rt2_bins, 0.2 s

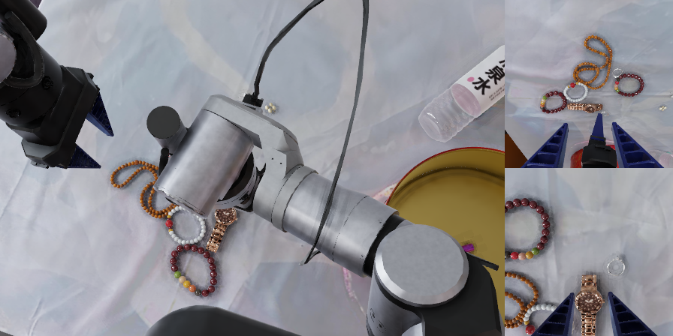R 371 97 45, 19 0 -98, -2 -100 0, 33. L 348 263 166, 0 -30 -96, 100 1 0, 44. Camera 104 -22 1092, 29 9 -95, 31 -95 0

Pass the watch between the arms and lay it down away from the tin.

0 127 128 128 128 128 128 171 128 128 128 128 128 128 147
